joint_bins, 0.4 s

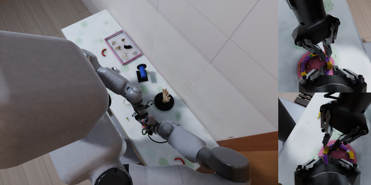R joints -152 -59 64 108 40 -13 -15, 248 -59 32, -16 34 -93, 90 43 0, 9. L joints 34 -51 42 -109 -1 40 42, 246 -39 35, -7 -50 -86, -99 13 0, 15. Camera 107 -174 1105, 21 31 -93, 83 -56 0

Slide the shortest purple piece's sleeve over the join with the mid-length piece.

128 128 128 128 128 128 128 0 128 129 128 128 128 127 128 0
